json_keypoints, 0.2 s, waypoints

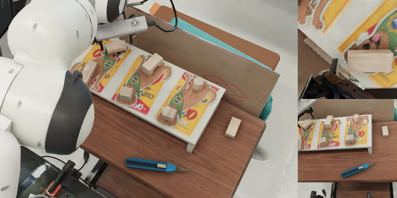R 705 234 100, 1 0 -100, -75 66 -1, 85. Camera 173 -236 962, 43 28 -86, 55 -83 0
{"arm": {"points": [703.9, 234.2, 220.0, 745.0, 199.0, 100.6, 665.7, 268.5, 99.4]}}

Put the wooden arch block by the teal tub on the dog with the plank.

{"arm": {"points": [702.1, 232.2, 232.2, 743.4, 197.2, 112.7, 663.6, 267.1, 111.7]}}
